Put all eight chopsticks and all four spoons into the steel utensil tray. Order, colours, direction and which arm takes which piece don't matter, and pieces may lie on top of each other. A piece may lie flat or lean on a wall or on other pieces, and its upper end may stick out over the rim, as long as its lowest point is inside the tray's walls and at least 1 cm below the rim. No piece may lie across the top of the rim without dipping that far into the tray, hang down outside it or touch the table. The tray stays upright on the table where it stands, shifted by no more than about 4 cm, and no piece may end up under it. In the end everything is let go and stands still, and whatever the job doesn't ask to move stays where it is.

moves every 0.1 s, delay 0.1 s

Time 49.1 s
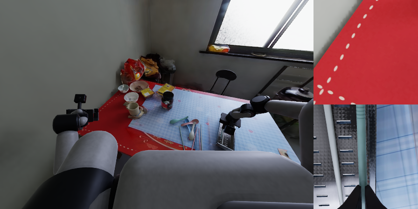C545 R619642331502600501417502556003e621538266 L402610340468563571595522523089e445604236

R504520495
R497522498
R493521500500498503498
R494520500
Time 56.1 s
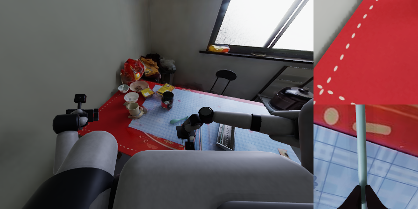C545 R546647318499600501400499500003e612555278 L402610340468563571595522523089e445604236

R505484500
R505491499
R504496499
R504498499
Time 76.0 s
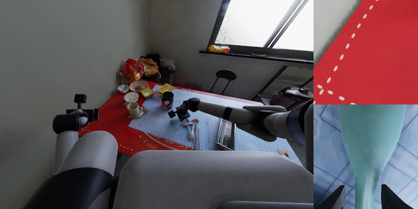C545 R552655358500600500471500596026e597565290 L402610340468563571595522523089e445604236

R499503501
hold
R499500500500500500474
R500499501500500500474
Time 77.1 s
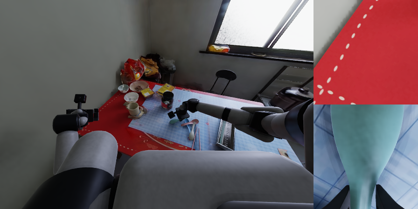C545 R550654359499600501470499595018e597565290 L402610340468563571595522523089e445604236

R505469500
R506468499
R504475498
R504482498
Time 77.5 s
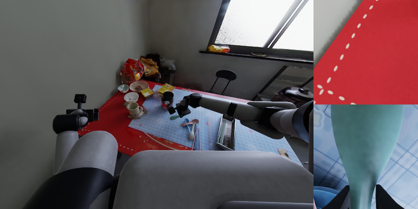C545 R550642360500600502470498595018e600560290 L402610340468563571595522523089e445604236

R504491497
R504497496
R504499496
R503500496
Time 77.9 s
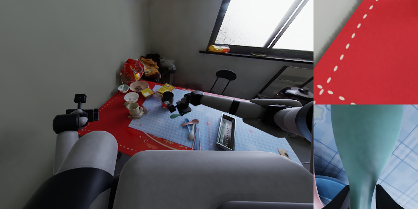C545 R551640360500600502470498595018e601558290 L402610340468563571595522523089e445604236

R503499496
R503499497
R503499497
R503499497
R502499497
R502499496
R503499498
R502499498
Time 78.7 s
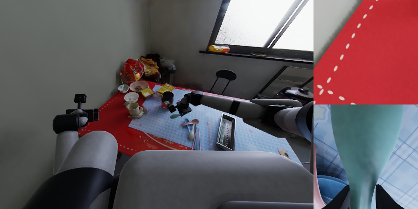C545 R551641359500600501471499596018e601558290 L402610340468563571595522523089e445604236

R502499498
R502499498
R502499498
R502499498
R501498499
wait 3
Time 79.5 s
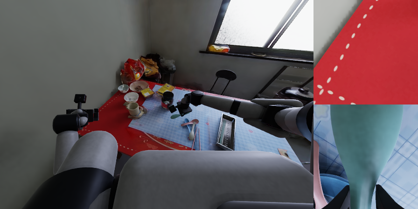C545 R551641359500600500471500596018e602558289 L402610340468563571595522523089e445604236

hold
R506499497500498500490
R513499494500497500490
R529500488500493500490
R539500484500490500490
R553500479500488499490
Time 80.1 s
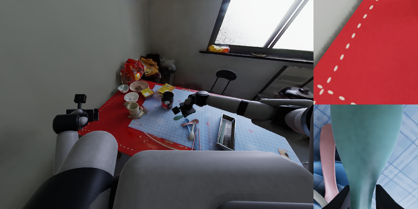C545 R560640354500600499462501592018e608553284 L402610340468563571595522523089e445604236

R560500475501486500490
R567500472501485500490
R571500470500485499490
R572501469500484499490
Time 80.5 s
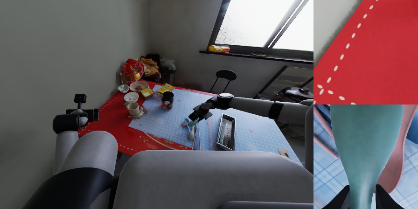C545 R584639343500600500441500581018e617543273 L402610340468563571595522523089e445604236

R572500470500483499490
R569500471500485499490
R563498474501486500490
R552502476500487501490
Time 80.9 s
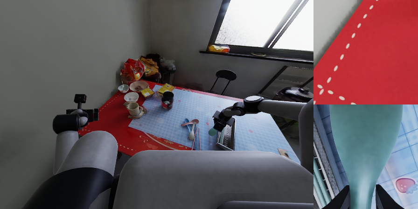C545 R611639331500600500423500564018e622536264 L402610340468563571595522523089e445604236

R546506478500489500490
R530512485500492500490
R519517488499495501490
R508520494
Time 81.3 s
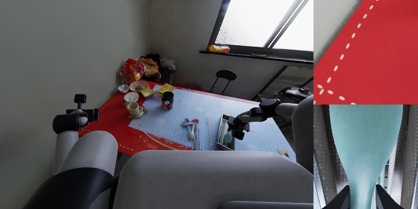C545 R627643324502600500417502556018e623536263 L402610340468563571595522523089e445604236

R498523498
R492522500
R494520501
R498515501
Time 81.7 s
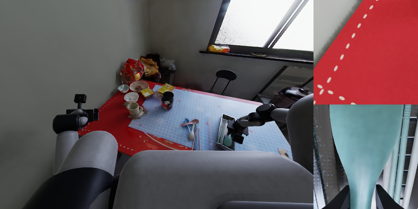C545 R626651323501600499416501554018e622541264 L402610340468563571595522523089e445604236

R498510502
R497505501501500501514
R498502502501500501512
R499501501500500500510
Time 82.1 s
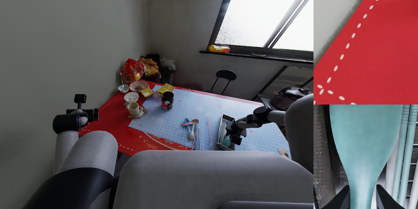C545 R626653323501600499416501555028e622544265 L402610340468563571595522523089e445604236

R498501501
R497501501
R498501500
hold
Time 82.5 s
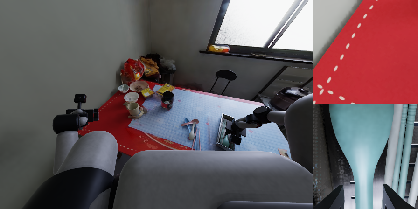C545 R626653323501600499416501555028e622542264 L402610340468563571595522523089e445604236

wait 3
R499493501
R498486500501499501500
R500475500
R504467500
R497469502500500499496
R487476502
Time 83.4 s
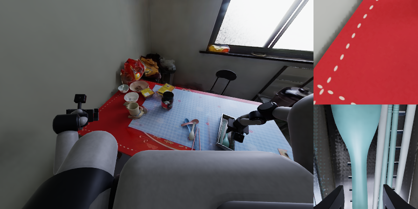C545 R625643324501600501416500555027e622538263 L402610340468563571595522523089e445604236

R469488506499498500500
R457495510500496500500
R443498515500495501500
R435499516500495501500
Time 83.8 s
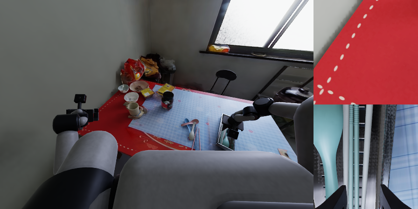C545 R610641327501600499414502551024e622536264 L402610340468563571595522523089e445604236

R433498517501495501500
R433498516500495501500
R440500515500495501500
R444502514500495501500
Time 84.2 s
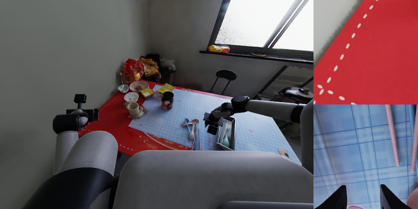C545 R584641334501600500411501546024e619542270 L402610340468563571595522523089e445604236

R460507509500497501500
R471510505500498501500
R488512502
R499515499
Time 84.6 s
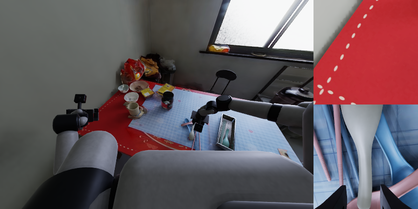C545 R571644338499600501410499543024e616548275 L402610340468563571595522523089e445604236

R502511498
R499507499
R498503501
R499501501
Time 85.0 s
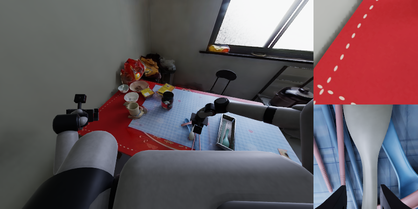C545 R572647337501600499410501543024e615550276 L402610340468563571595522523089e445604236

hold
hold
R499501492501499501536
R498502483501498501536
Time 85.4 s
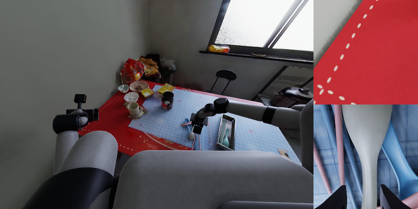C545 R572647337500600501410500543038e616549275 L402610340468563571595522523089e445604236

R498504465499496500522
R500505456499496499500
R500505451500496500500
R501504452500497500500
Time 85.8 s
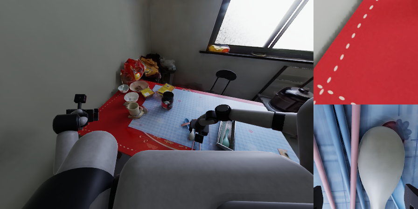C545 R569650321500600500407500537060e618546270 L402610340468563571595522523089e445604236

R502503463500498500500
R502501474500498500500
R502499489
R502499496
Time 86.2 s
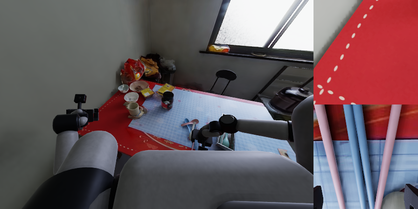C545 R569651309500600500406500534060e621543265 L402610340468563571595522523089e445604236

hold
hold
R501503500
R501507500
R500511499
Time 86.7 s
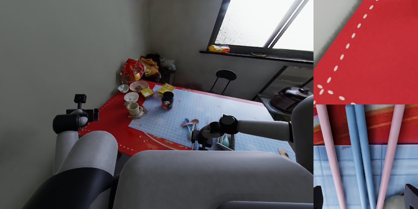C545 R570652309500600500406500534060e621544264 L402610340468563571595522523089e445604236

R500513500
R497510501
R497507502
R498504502
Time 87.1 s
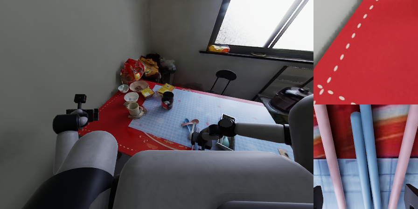C545 R570656308500600500406500534060e620546265 L402610340468563571595522523089e445604236

R499503502
R499501502501500500495
R498500502501500500495
R498499501500500500492
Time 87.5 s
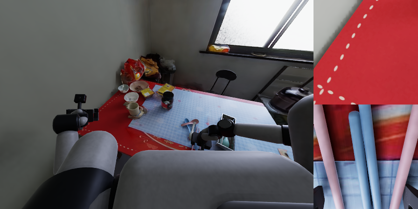C545 R570657309501600500406501534055e620547265 L402610340468563571595522523089e445604236

R498499500500500500492
R498499500500500501492
R499499500500500501492
R499499499499500500492
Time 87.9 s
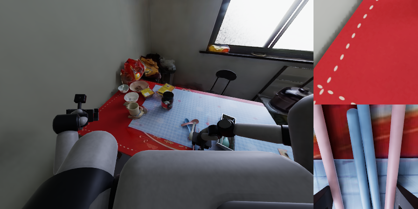C545 R570657309500600501406500534042e620547265 L402610340468563571595522523089e445604236

R499499499499500500492
R499499500500499500492
R498499500500499500492
R498499500500500500492
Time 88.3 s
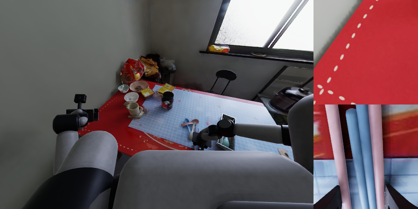C545 R570657309500600501406500534028e620547265 L402610340468563571595522523089e445604236

R499499500500500500492
R499499500500500500492
R499499500499500500492
R499499500500500500492
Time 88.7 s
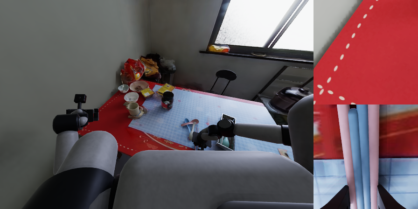C545 R570657309500600501406500534019e620547265 L402610340468563571595522523089e445604236

R499499500500499500492
R499499499500500500495
R499499499500500500495
R500496498499500500506
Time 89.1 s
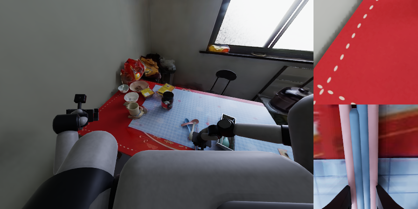C545 R570657309500600501406500535018e620547265 L402610340468563571595522523089e445604236

R499494497
R498485492
R500478487
R502472491
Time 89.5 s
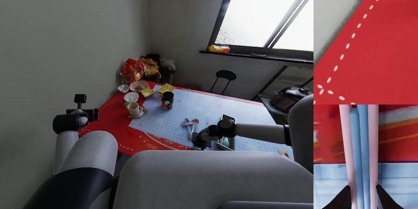C545 R567653306499600500406499533018e621544264 L402610340468563571595522523089e445604236

R504470497
R504476500
R504483500
R503491498
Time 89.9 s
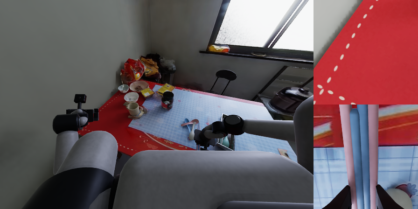C545 R568644306500600501406499535018e622538261 L402610340468563571595522523089e445604236

R501496498
R501498497
R501499497
R501499497
R501499497
R501499497
R501498497
R501498498
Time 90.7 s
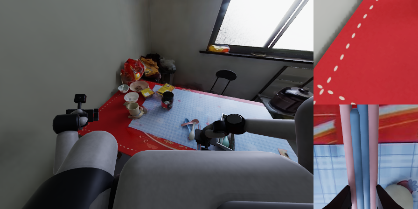C545 R568643306500600501406500535018e622537261 L402610340468563571595522523089e445604236

hold
hold
R508499503
R515498506500502500500
R532498516501505500500
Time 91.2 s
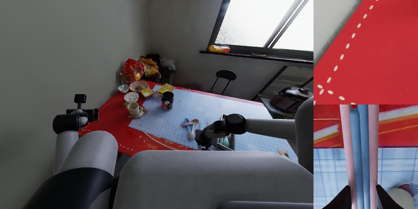C545 R571643305500600499406500535018e622535260 L402610340468563571595522523089e445604236

R543497522501506500500
R555497526501507499500
R557496527501507500500
R559496528501508500500
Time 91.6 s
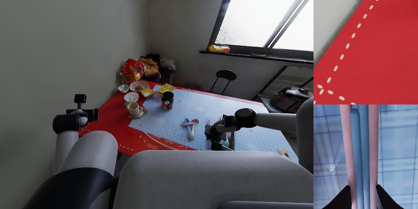C545 R591643315501600500410501543018e622533260 L402610340468563571595522523089e445604236

R558496528501508500500
R550500525500507501500
R542504522500506502500
R524512514500504503500
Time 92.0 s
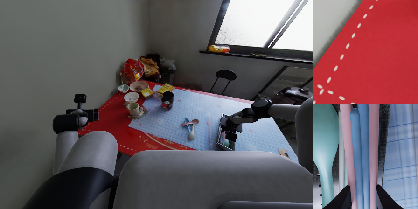C545 R616641325502600500415502553018e622534262 L402610340468563571595522523089e445604236

R515516510
R503518505
R496518503
R495518501
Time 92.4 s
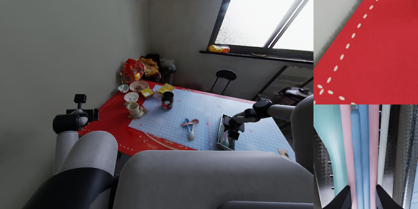C545 R620648327501600499416501554018e622540265 L402610340468563571595522523089e445604236

R497516502
R497512503
R497508504
R498504504501501500514
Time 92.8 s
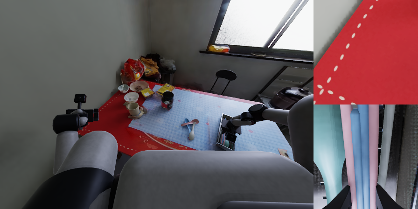C545 R620653326500600499416501554018e621543266 L402610340468563571595522523089e445604236

R499501504501501500511
R499500503501500500506
R499500503
R498500503
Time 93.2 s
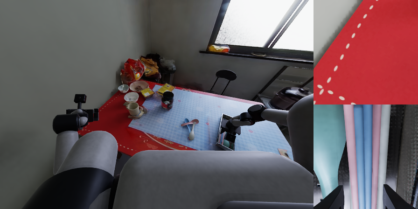C545 R620653326501600499416501554028e621544266 L402610340468563571595522523089e445604236

R498500503
R498500503
R498500503
R500500502
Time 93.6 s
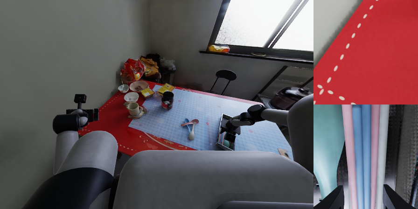C545 R619653327500600499416501554028e621544266 L402610340468563571595522523089e445604236

hold
hold
hold
hold
hold
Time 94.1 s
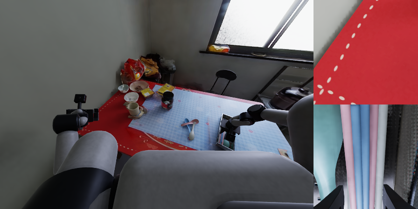C545 R620653327501600499416501554028e621544266 L402610340468563571595522523089e445604236

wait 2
R499492501
R500485500
R500475499
R504467499
R496471501
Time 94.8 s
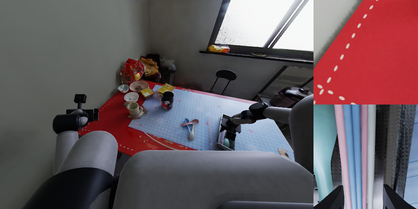C545 R619646328500600501416499554028e622540265 L402610340468563571595522523089e445604236

R484477502500498499500
R463488506499496500500
R450495511499495500500
R436498516500493500500
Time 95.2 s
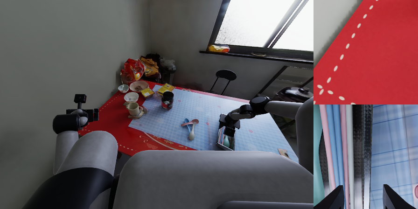C545 R608640331501600500414501551028e621537266 L402610340468563571595522523089e445604236

R429499516500492501500
R433501515499493501500
R439503514499494500500
R454508509499495500500
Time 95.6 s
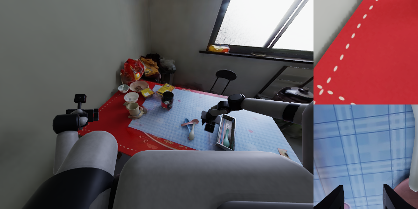C545 R582642338501600501410501543028e617544273 L402610340468563571595522523089e445604236

R466512505499496501500
R485514501
R499517498
R502512498
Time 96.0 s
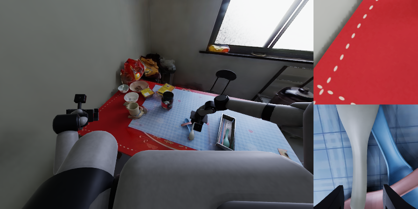C545 R573647340500600500408500540028e614550278 L402610340468563571595522523089e445604236

R501508499
R498502500
hold
hold
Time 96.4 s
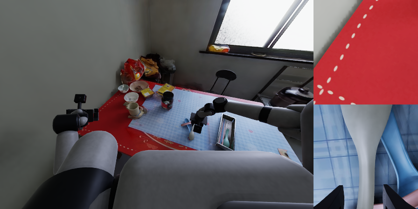C545 R573649340500600500408500540028e614552278 L402610340468563571595522523089e445604236

hold
R501504501
R502509502501501499500
R500513501
R498515500499501501500
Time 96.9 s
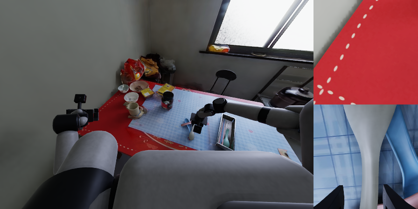C545 R574652341501600501409501541028e613553278 L402610340468563571595522523089e445604236

R498513500
R498510500
R497505499
R498503499
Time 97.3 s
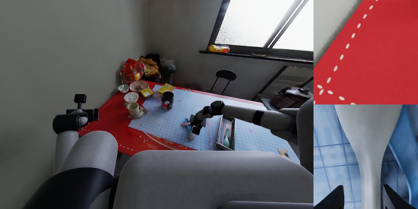C545 R574657341501600500409500542028e612556279 L402610340468563571595522523089e445604236

R499501499500500500472
R499500499500500500472
R498499499500499500487
R499500498500499500489
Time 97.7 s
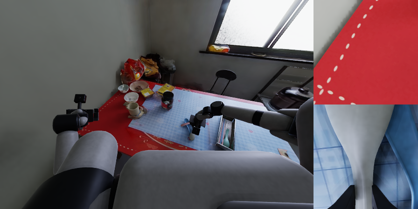C545 R574657341501600501409500542012e612557279 L402610340468563571595522523089e445604236

R499500498499499500489
R500500498499500500489
R498496499
R499493498
R500484498
R500476498
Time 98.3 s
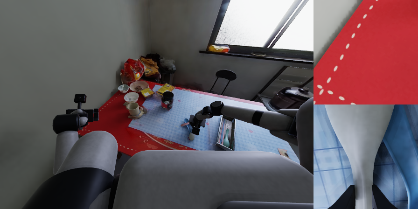C545 R572655341499600500409499542012e612555279 L402610340468563571595522523089e445604236

R504470500
R505468499
R504475498
R504482498
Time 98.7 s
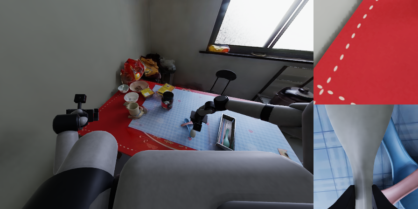C545 R572643342499600501409499542012e614550278 L402610340468563571595522523089e445604236

R504491497
R503497496
R503499497
R502499497
